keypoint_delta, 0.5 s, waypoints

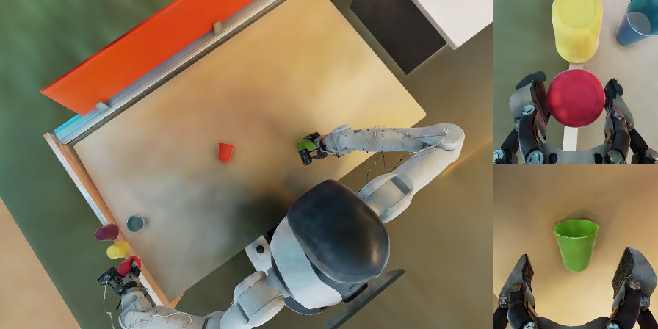R 293 1338 241, -35 94 3, -41 -18 89, 100. L -516 1315 -283, -46 71 53, 75 -1 66, 66. Camera 1454, 0 99 12, 100 0 0

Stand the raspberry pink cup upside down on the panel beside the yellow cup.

R496547506507499491499502498 L498505498469501473530500527
